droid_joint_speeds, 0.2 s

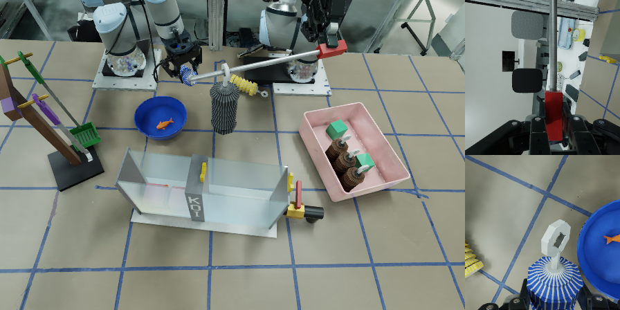R joints 113 -116 139 -118 -80 -5, 201 -91 162, -1 20 -98, 48 -86 -18, 53. L joints -103 -66 -127 -7 108 -281, 459 214 494, 94 10 -34, -33 -11 -94, 21. Camera 874 6 796, -50 7 -87, 2 100 7

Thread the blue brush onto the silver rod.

[-0.37, -0.10, 0.01, -0.28, 0.33, -0.59, 0.85, 0.00, 0.00, 0.00, 0.00, 0.00, 0.00, 0.99]
